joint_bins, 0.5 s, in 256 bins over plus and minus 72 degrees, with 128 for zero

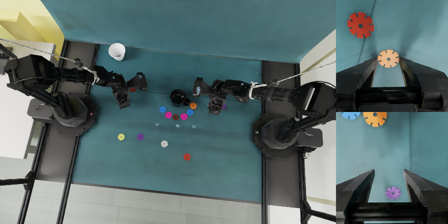R joints -23 3 37 5 44 -21, 119 -165 41, 0 11 -99, 100 -10 -1, 42. L joints 27 -2 52 0 40 6, 111 253 12, 0 0 -100, -93 -36 0, 32. Camera -217 17 1048, 26 2 -97, 11 -99 1

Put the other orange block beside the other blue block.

124 126 139 125 125 142 165 123 124 118 127 138 139 103
